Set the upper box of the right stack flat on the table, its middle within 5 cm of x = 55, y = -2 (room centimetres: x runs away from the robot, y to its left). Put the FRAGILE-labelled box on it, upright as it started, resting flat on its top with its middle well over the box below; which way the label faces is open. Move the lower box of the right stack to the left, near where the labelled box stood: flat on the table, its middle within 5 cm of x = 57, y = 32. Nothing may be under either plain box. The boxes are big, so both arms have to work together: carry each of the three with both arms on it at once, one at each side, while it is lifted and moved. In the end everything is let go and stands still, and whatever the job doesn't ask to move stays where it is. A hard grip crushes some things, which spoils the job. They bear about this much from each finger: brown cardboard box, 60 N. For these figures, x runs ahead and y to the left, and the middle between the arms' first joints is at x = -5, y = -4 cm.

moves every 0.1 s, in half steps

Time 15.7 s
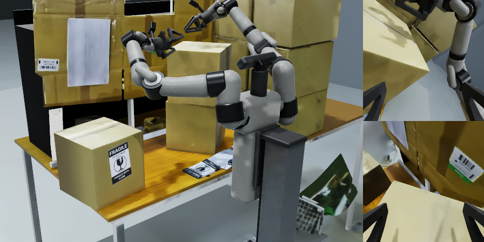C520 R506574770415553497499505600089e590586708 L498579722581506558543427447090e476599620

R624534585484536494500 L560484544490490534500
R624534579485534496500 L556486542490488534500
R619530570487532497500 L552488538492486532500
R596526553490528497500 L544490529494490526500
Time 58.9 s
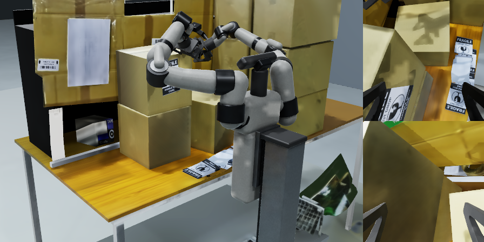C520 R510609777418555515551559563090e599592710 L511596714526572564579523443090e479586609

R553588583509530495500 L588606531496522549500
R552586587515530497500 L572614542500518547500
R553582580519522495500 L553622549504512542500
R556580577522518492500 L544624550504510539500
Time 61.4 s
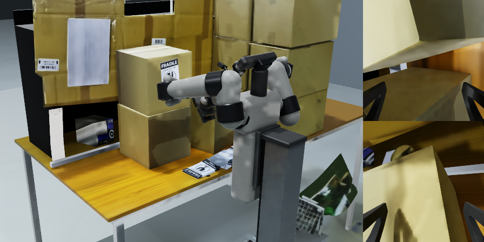C520 R541657805428562532564540565090e610608714 L522669737485571568538568437090e487611640

R484526476490494500500 L509526523
R484516476492496501500 L512522526497504497500
R486508473 L515514528
R484508466e527506496 L513506529
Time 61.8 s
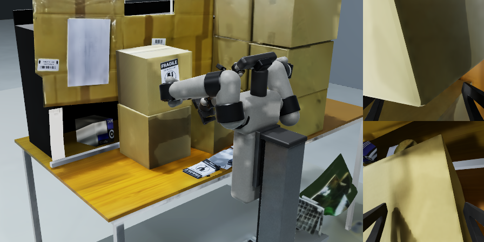C520 R540658803428563530564542565090e610609714 L523672742486573567538566436090e489613643

R483510473e520510498 L516502518
R481512479495494503500 L519500508
R478512479495494503500 L517498504
R478512479495494503500 L517498504
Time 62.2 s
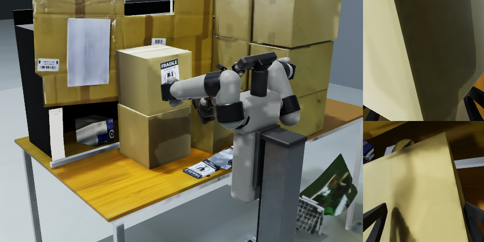C520 R541658802429563531565541564090e613609714 L522673743485573567539566436090e490613644

R478512479495494503500 L517498504
R478512482495494503500 L517498504
R477512481495494503500 L517498504
R477512481495494503500 L517498504
R480512481495494503500 L517498504
R480510481495494503500 L517498504
R478510482495494503500 L517498504
R478512482495494503500 L517498504
R480512481495494503500 L517498504
R480498481495494503500 L517484504
R480486481495494503500 L517472504
R485466474495494503500 L521454497501506496500
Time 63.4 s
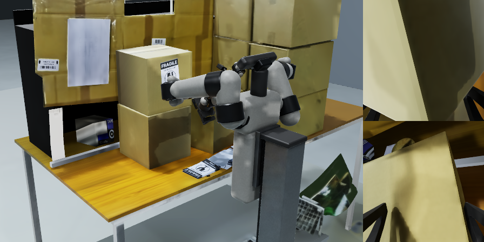C520 R541658801430564530565541564090e614608713 L523672742487575565539565434089e490611643

R487448471495496503500 L521434497502508494500
R503436456 L520422485501514493500
R513430441499496502500 L522424474499520492500
R517438439 L524430471498520490500
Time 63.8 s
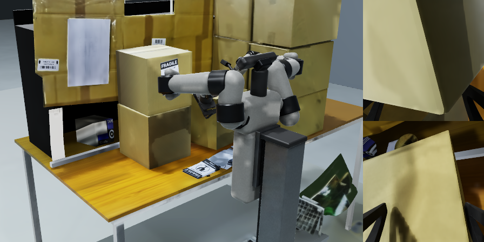C520 R547650794432567530567541562090e621603710 L526662736497578562537559428089e487603638

R511440446499496502500 L522434474498516490500
R495456465497496503500 L515452492502510494500
R483472480499494504500 L510472503506506499500
R476486485499494504500e502506504 L509484508504504501500
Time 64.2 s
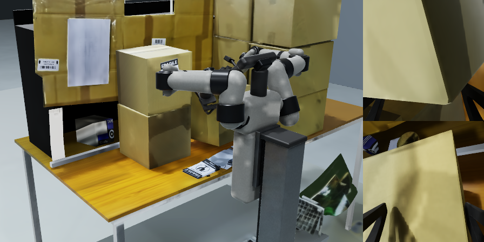C520 R550645790433568530568540562090e625599706 L527657733502580560535556425089e485599634

R476488485499494504500 L509484508
R477490486499494504500 L509484508506502499500
R477490486498494506500 L509484508507502501500
R479492485499494504500 L508484509507502501500
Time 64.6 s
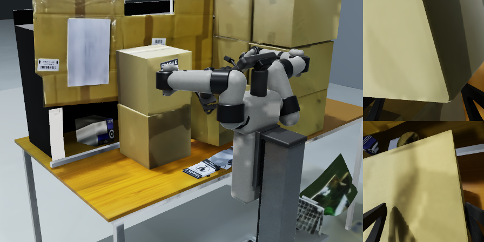C520 R550645790433568530568540562090e626599707 L527657733502580560535556425089e485599633

R479492485499494504500 L509486508
R479490485498494506500 L509486508
R477488486498494506500 L509486508
R476488485498494506500 L509486508
R476490485498494506500 L509486508
R477490486498494506500 L509486508
R494486466496494505500 L518482491499508494500
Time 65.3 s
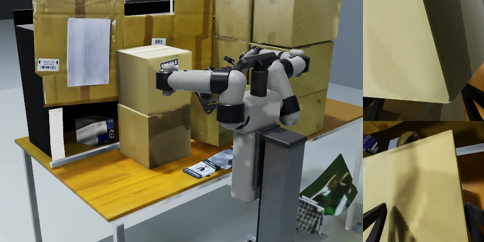C520 R551645790433568530568540562090e627599706 L527657733502580560535555425089e485598632

R511484446495496503500 L523478475495514491500
R532478420492498501500 L534466453488524483500
R545468405492498501500 L540456439487528479500
R550462393490498502500 L542454431484528476500
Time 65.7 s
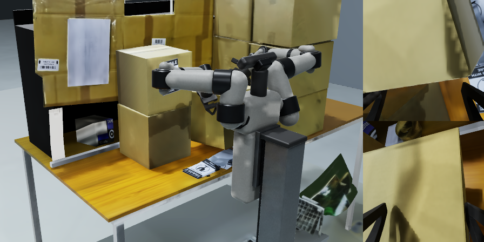C520 R562645775436572526570541558090e637592696 L533654721521586547530540414089e482595624

R550464393490500502500 L544458428480528473500
R545466389491500505500 L541462425479526472500
R542468387490498510500 L538464423479524472500e480506452
R537468383490498515500 L534466419477522471500e479512454
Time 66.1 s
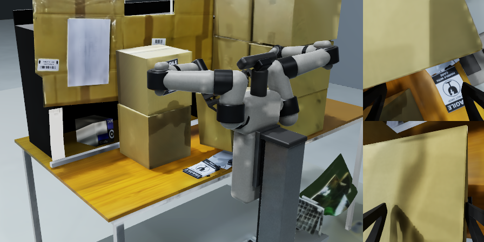C520 R575643755437574523572544553090e647585677 L539648705543586526520519404089e478593614

R533470379490498518500 L530472416474520468500
R519470373489496522500 L520478407470516467500
R509470373490494528500e518476375 L511474402467514468500
R475476373491484539500e508484393 L485478399463504464500
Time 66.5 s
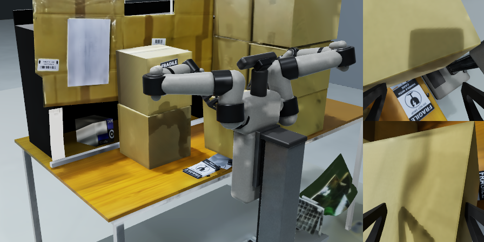C520 R582640732428567518565556551090e653581655 L541645685563577501512491401089e476594602

R449486377490478546500 L464478400461492460500
R412490393490470549500 L435484412464474462500
R385478413496464549500 L418486424467460468500
R367480426497460544500 L415490430472452474500
